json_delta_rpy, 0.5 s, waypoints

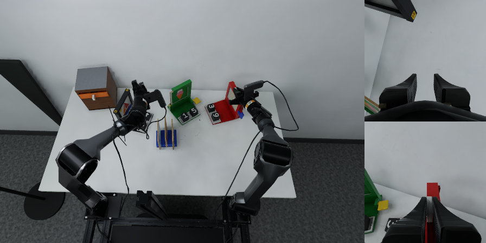R 518 -303 188, 87 31 -37, 35 -93 5, 8. L 471 140 247, 91 10 -39, 34 33 88, 26. Camera -98 -50 1001, 47 1 -88, 3 -100 1

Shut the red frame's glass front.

{"right": {"position": {"x": 2.9, "y": -7.3, "z": 0.1}, "rotation": {"roll": 2.7, "pitch": 1.2, "yaw": 0.5}, "grip": 0.00}, "left": {"rotation": {"roll": 0.0, "pitch": -0.1, "yaw": 0.0}}}
